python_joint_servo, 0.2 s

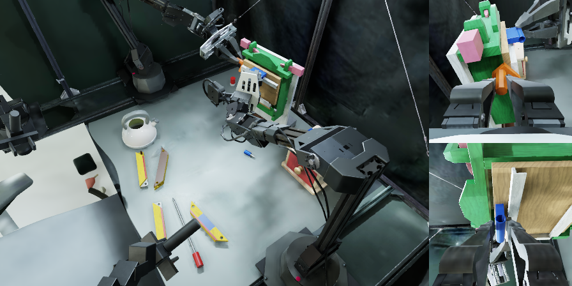R joints -1 2 29 -110 56 38, 183 -10 276, 79 62 -6, -5 -2 -100, 12. L joints 47 -22 47 -100 33 125, 207 119 261, 20 -95 -25, -97 -15 -21, 11. Camera -311 -529 794, 35 55 -76, 84 -55 -1
right.servo_j([-0.024, 0.040, 0.505, -1.926, 0.979, 0.662])
right.gripper.move(0.012)
left.servo_j([0.822, -0.377, 0.814, -1.753, 0.569, 2.180])
left.gripper.move(0.011)

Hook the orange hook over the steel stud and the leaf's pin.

right.servo_j([-0.032, 0.047, 0.506, -1.927, 0.986, 0.665])
right.gripper.move(0.000)
left.servo_j([0.753, -0.388, 0.867, -1.932, 0.470, 2.497])
left.gripper.move(0.000)
